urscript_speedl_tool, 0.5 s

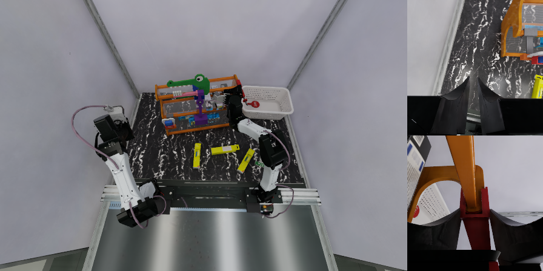R 196 681 690, 9 -1 100, 0 -100 -1, 49. L -374 678 409, -16 57 81, 98 0 20, 14. Camera 975, -1 87 49, 100 1 0

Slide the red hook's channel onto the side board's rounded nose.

speedl(in_tool([-0.002, 0.000, 0.006, 0.00, -0.01, 0.01]), a=5) # right
rq_move(236) # right
speedl(in_tool([0.000, 0.000, 0.000, 0.00, 0.00, 0.00]), a=5) # left
rq_move(213) # left
